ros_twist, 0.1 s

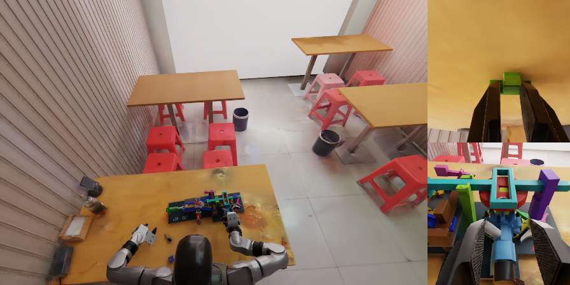R 304 -138 109, 96 8 -27, 8 -100 1, 38. L 249 365 14, 20 45 -87, -91 41 0, 15. Camera -74 -67 1085, 67 -2 -74, -6 -100 -3

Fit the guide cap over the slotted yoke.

right_twist: {linear: {x: 0.000, y: 0.000, z: 0.000}, angular: {x: 0.00, y: 0.00, z: 0.00}}
right_gripper: {position: 0.037}
left_twist: {linear: {x: 0.001, y: 0.009, z: 0.004}, angular: {x: 0.00, y: 0.00, z: 0.00}}
left_gripper: {position: 0.000}
